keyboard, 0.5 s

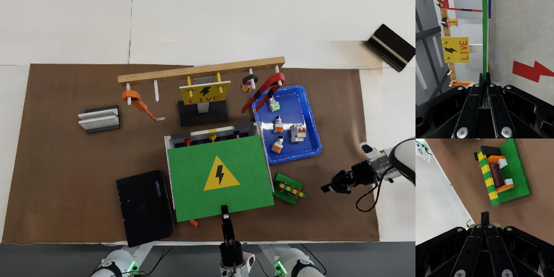R 458 722 -84, -58 68 -45, 52 73 44, 0. L 71 672 -143, -15 0 99, 0 100 0, 6. Camera 866, 2 99 15, 100 -2 0

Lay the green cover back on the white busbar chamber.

L> x6
